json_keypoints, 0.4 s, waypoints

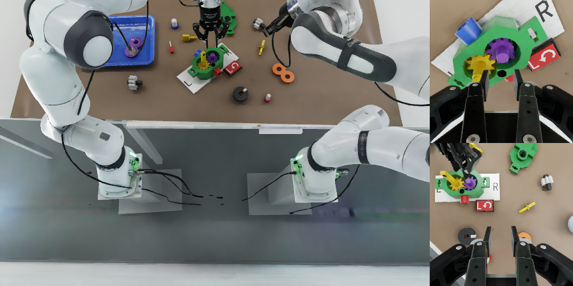R 367 -177 263, 30 29 -91, 66 -75 -2, 30. L 416 22 125, -28 -4 -96, 10 -99 1, 34. Camera -281 14 1001, 31 -1 -95, 1 -100 1
{"right": {"points": [330.5, -211.9, 371.7, 350.5, -158.5, 263.3, 383.5, -195.7, 262.4]}, "left": {"points": [449.5, 27.5, 240.4, 418.6, -4.6, 125.7, 413.1, 49.3, 124.9]}}

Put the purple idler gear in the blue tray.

{"right": {"points": [330.4, -212.1, 371.9, 350.1, -158.4, 263.5, 383.6, -196.2, 262.6]}, "left": {"points": [450.8, 24.0, 223.3, 423.4, -6.4, 107.3, 417.0, 47.0, 107.3]}}
